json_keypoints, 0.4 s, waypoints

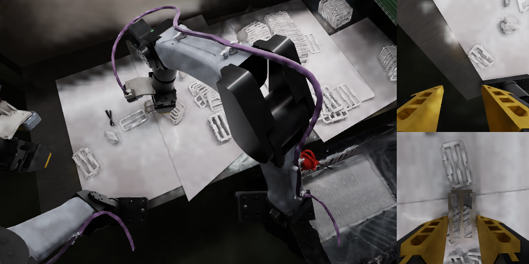R 313 100 56, -9 28 -95, 96 28 -1, 43. L 137 389 132, -1 0 -100, -18 -98 0, 60. Camera 55 -13 573, 29 -1 -96, -3 -100 0
{"right": {"points": [324.6, 65.6, 170.2, 283.0, 91.0, 56.1, 343.6, 108.7, 55.4]}, "left": {"points": [137.7, 389.0, 252.5, 129.4, 349.6, 132.6, 143.6, 428.5, 132.4]}}

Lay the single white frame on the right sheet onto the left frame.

{"right": {"points": [314.3, 108.7, 169.0, 271.6, 133.4, 55.9, 323.9, 156.7, 55.7]}, "left": {"points": [137.7, 389.4, 252.4, 129.4, 350.2, 132.4, 143.6, 429.1, 132.4]}}
